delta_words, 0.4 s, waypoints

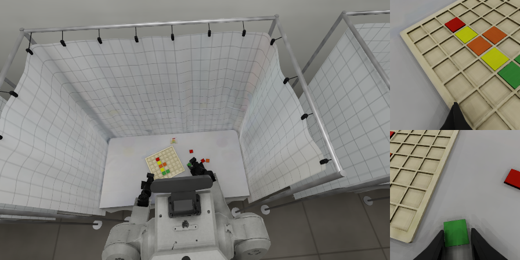R -34 1342 388, -58 60 55, 73 9 68, 28. L -291 1336 301, 7 62 78, 98 11 -17, 0. Camera 1355, 0 90 45, 100 0 0

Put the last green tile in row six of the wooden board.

R left 1 down 3 tipnear 1 close 12 L right 0 tipaway 0
